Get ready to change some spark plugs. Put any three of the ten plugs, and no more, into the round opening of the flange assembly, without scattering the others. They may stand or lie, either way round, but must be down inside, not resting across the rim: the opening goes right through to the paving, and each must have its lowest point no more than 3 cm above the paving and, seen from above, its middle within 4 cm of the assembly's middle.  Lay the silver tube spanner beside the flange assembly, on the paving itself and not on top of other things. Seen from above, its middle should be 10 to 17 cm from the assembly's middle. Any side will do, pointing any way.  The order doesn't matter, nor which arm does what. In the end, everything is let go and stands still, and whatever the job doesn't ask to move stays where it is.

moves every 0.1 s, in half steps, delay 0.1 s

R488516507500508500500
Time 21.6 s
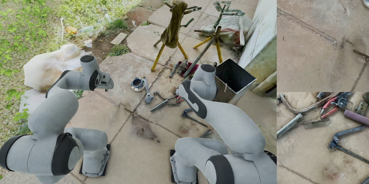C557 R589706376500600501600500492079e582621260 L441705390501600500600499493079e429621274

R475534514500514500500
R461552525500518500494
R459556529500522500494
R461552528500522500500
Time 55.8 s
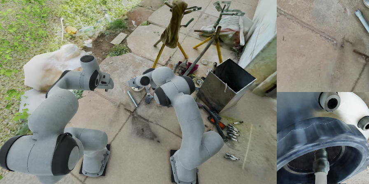C557 R502766457479577560405500468021e552660360 L441705390501600501600499493079e429621274

hold
hold
hold
R500476500499506498500
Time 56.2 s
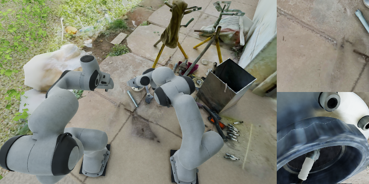C557 R502766458479577560405500468026e552659359 L441705390501600501600499493079e429621274

R500452500497510500500
R502424493496516498500
R504414492495518496500
R513412490495520496500
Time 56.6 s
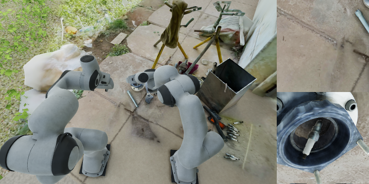C557 R502754458485578560403499476026e556651356 L441705390501600501600499493079e429621274

R518418484493520498500
R534436472494522499500
R546448465493522500500
R554474456493520500500
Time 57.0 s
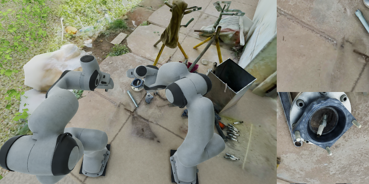C557 R507738454495580559400500492026e563638347 L441705390501600501600499493079e429621274

R556488454494518499500
R556500454497516500500
R556504454497514500500
R556506454497514500500
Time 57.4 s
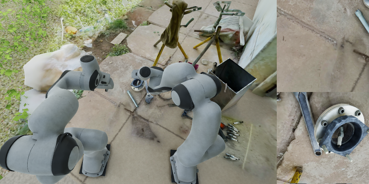C557 R519736445503583556400500505026e567630339 L441705390501600501600499493079e429621274

R556504454498514501500
R556504454498514501500
R556506454497514502500
R554506456497514502500
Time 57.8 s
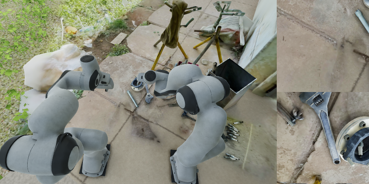C557 R531737436508584554401500515026e570626333 L441705390501600501600499493079e429621274

R557506456498514501500
R557504456498514501500
R556506454496514501500
R554504456496514501500
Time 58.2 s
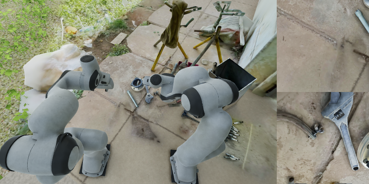C557 R542739427513585551403500525026e574622327 L441705390501600501600499493079e429621274

R554504456496514501500
R554504456492512503500
R556506454489512506500
R556506454486512508500
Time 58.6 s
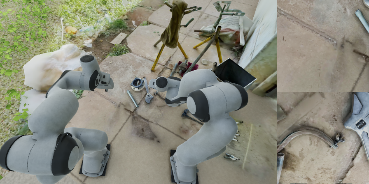C557 R554740418517588545406500535026e578619321 L441705390501600501600499493079e429621274

R554506456485512507500
R553506454486510505500
R553506454488510507500
R556504454488512507500
